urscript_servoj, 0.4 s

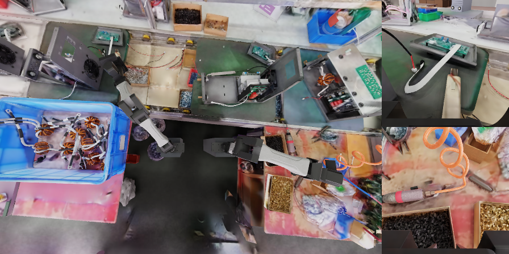R joints -109 76 78 -54 -8 -15, -91 -501 217, -6 -62 -78, -100 4 4, 30. L joints 35 141 107 16 13 3, 578 555 85, 89 35 -28, 37 -93 1, 50. Camera 40 84 898, 12 -4 -99, 0 -100 4
servoj([-1.9063, 1.3254, 1.3609, -0.9476, -0.1470, -0.2605]) # right
rq_move(151) # right
servoj([0.6070, 2.4536, 1.8760, 0.2800, 0.2202, 0.0546]) # left
rq_move(81) # left

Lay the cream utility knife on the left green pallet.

rq_move(152) # right
servoj([0.5898, 2.2208, 1.7870, 0.0975, 0.0966, 0.0103]) # left
rq_move(1) # left
